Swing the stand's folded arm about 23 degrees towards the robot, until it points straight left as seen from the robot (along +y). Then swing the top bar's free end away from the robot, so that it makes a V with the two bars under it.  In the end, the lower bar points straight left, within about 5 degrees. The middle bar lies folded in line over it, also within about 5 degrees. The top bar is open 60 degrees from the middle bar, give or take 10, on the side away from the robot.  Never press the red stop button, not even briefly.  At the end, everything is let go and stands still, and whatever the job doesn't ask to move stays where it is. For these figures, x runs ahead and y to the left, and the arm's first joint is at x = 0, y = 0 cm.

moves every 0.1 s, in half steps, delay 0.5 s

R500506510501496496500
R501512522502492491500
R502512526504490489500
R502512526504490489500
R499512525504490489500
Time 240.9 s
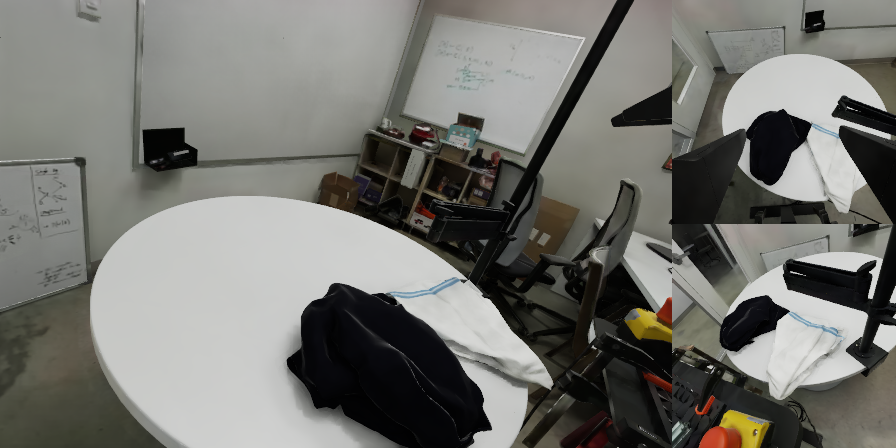C523 R576489339437564544558501582086

R500512527504490491500
R502512526504490491500
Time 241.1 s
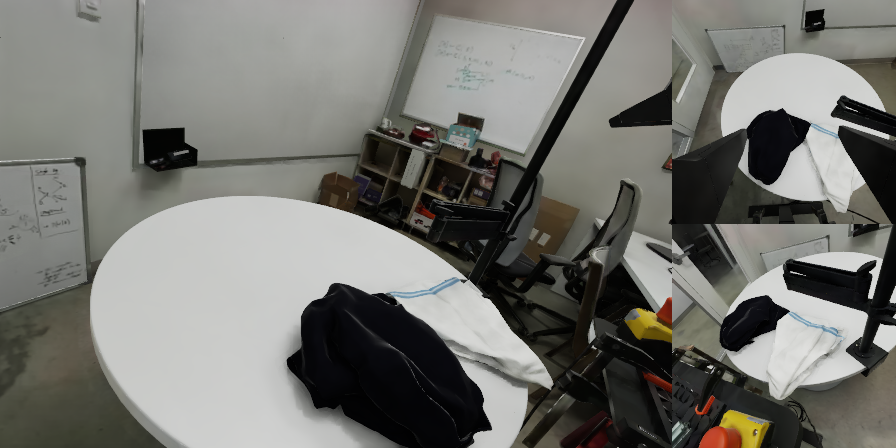C523 R576490340437565543557499582086

R502514526502490489500
R500512527504490489500
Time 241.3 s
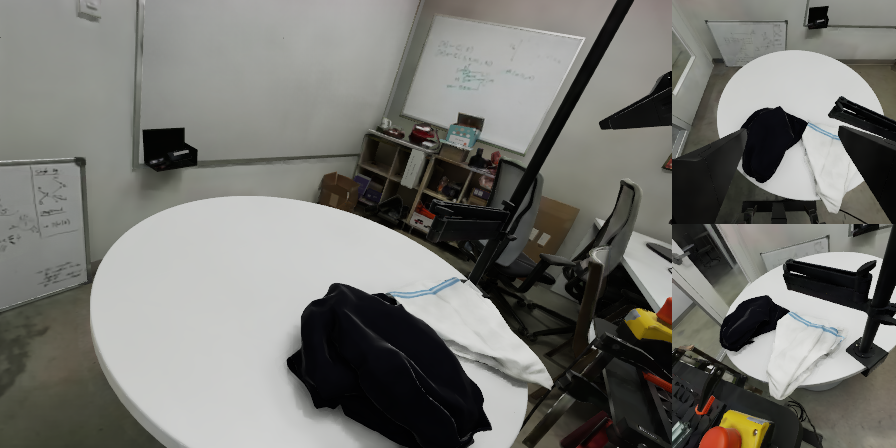C523 R577491343438567542553496584086

R500514527504492489500
R501510520503492493500
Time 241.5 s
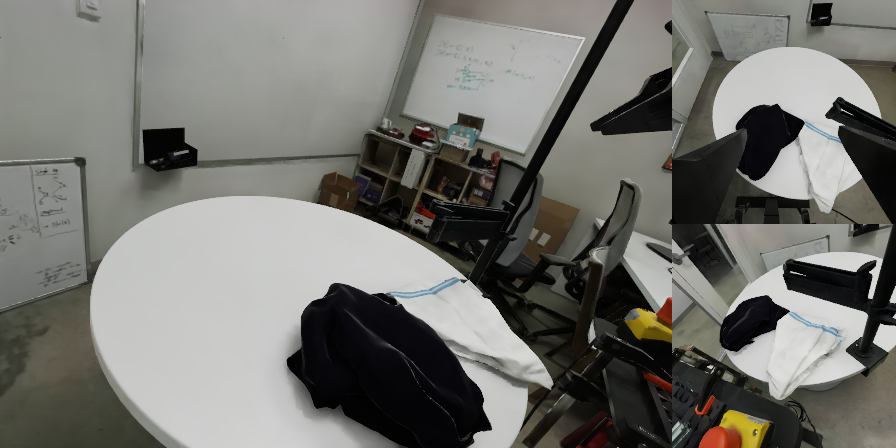C523 R577492345440569541550493586086

R501510520503492493500
R501514522502492491500
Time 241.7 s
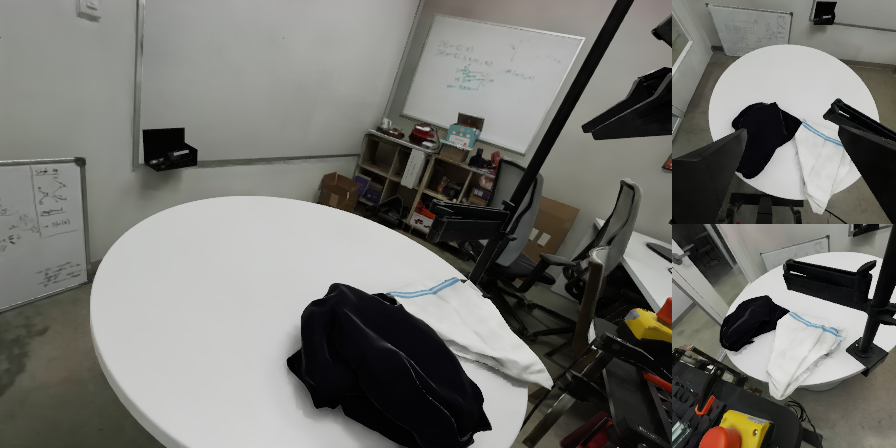C523 R577494348440570539547491588086

R499514525504490489500
R502514526504490489500
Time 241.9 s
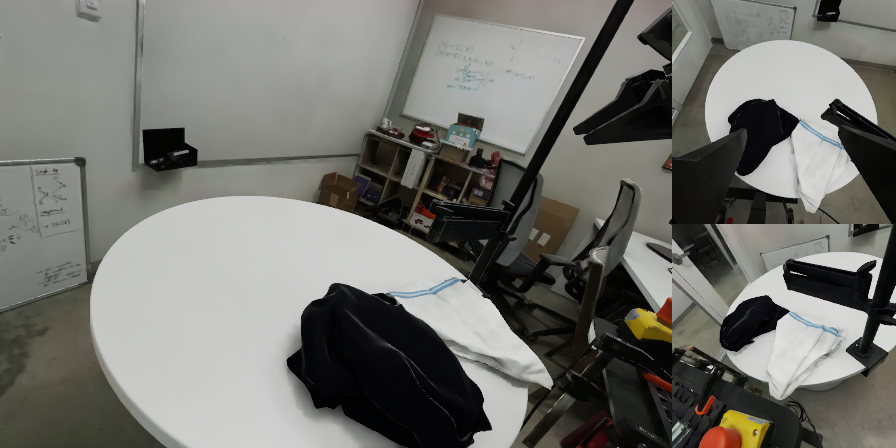C523 R578495351442572538544488589086

R502512526504490491500
R501512520503492493500
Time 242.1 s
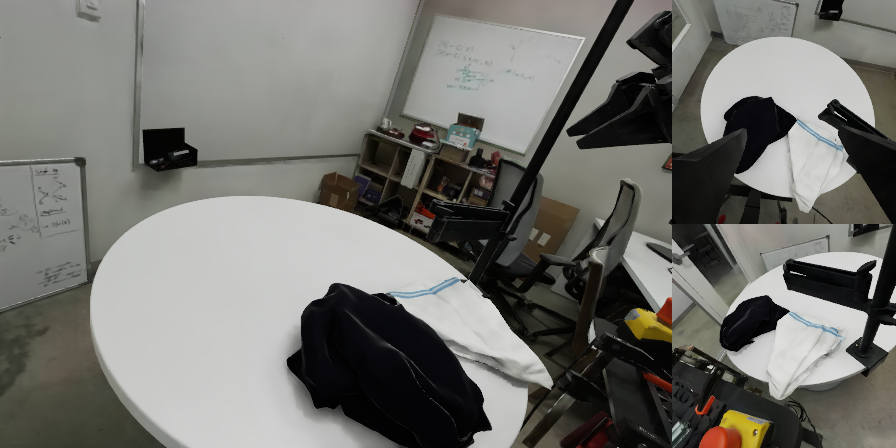C523 R578496353443573537541487590086

R501514520502492491500
R501514522504492491500
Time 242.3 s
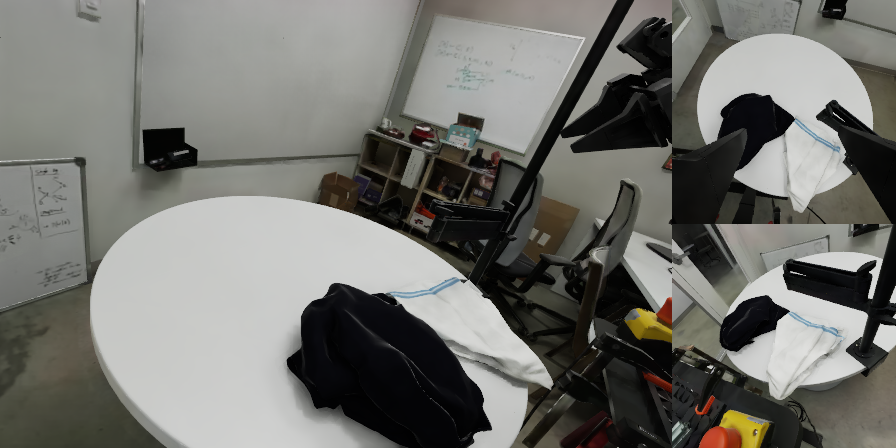C523 R578498355444575536538484591086

R502514526504492491500
R502514526504492489500
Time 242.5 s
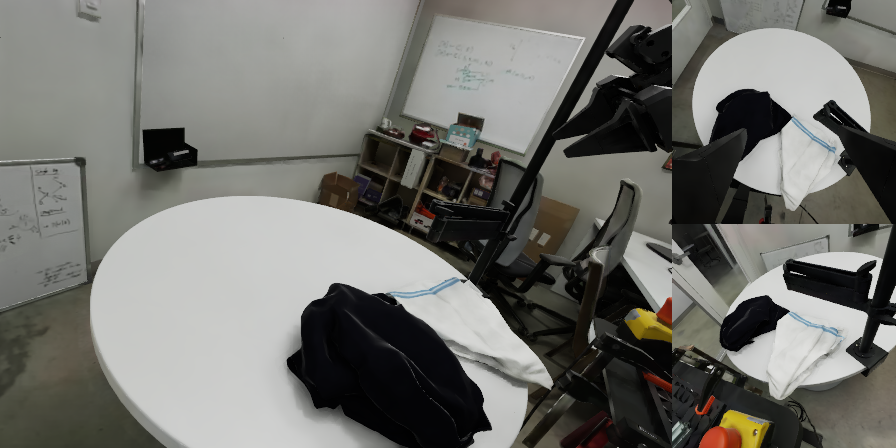C523 R578499358446576535534482592086

R500514527502490489500
R499512523502490491500
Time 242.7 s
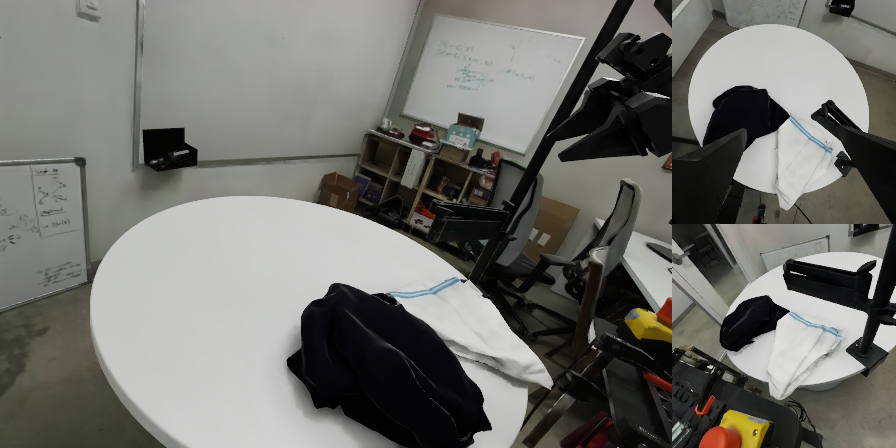C523 R579500360447577534531480593086

R501514524502492491500
R501516524504492491500
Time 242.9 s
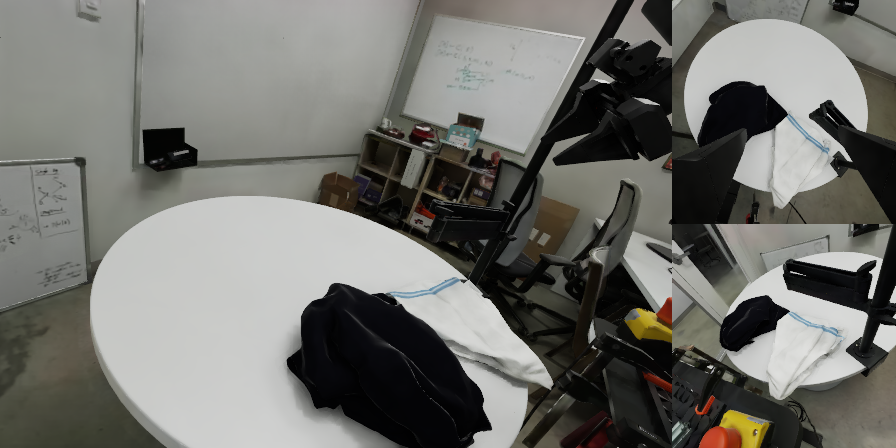C523 R579502362448579533527478594086

R501516524504492491500
R501516524504492491500
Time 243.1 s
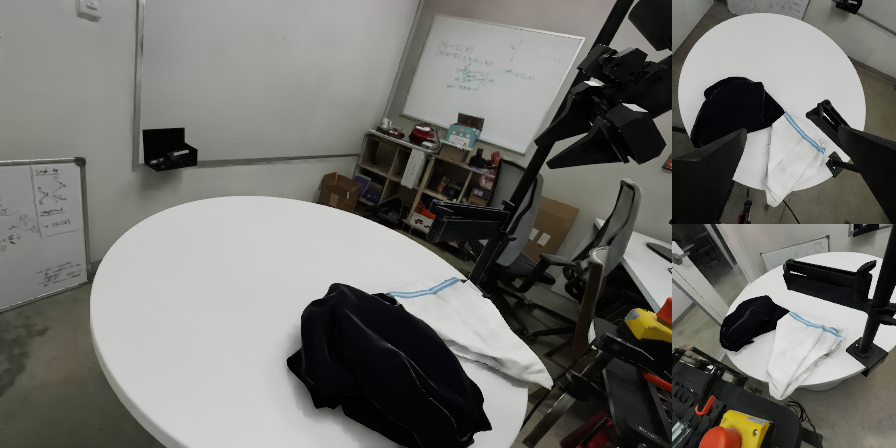C523 R579504365450580532523477594086

R499516525504490491500
R501516524502490489500
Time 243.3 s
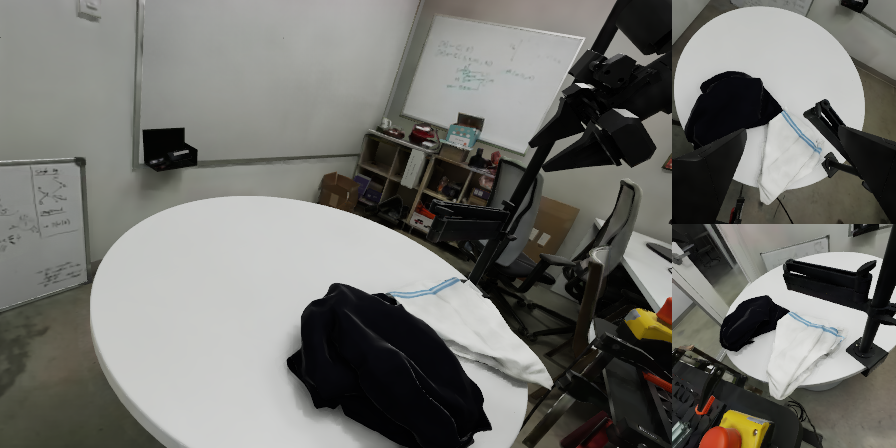C523 R580505367451582531519475595086

R501516524502492491500
R501516524502492491500
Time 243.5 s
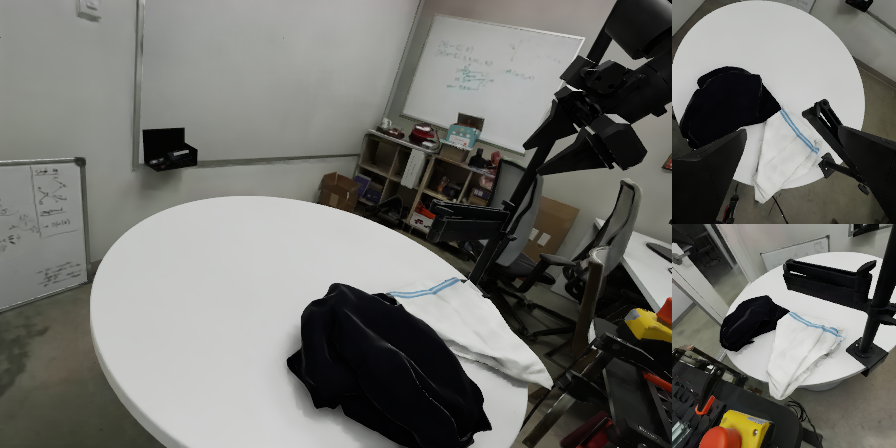C523 R580507370453583530516474595086

R499518525504492491500
R501516524504492491500
